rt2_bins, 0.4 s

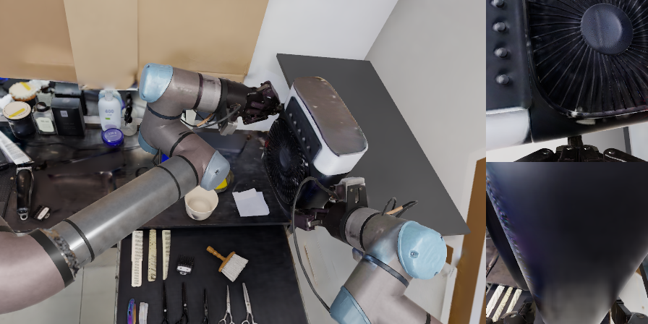R 464 -220 476, 60 32 -73, 47 -88 0, 81. L 638 -110 583, 35 -91 -20, 3 23 -97, 1. Camera 1 5 1121, 64 -7 -76, 16 -96 22

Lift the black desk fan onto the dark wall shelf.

0 125 115 137 129 128 122 137 128 112 137 128 128 122 255
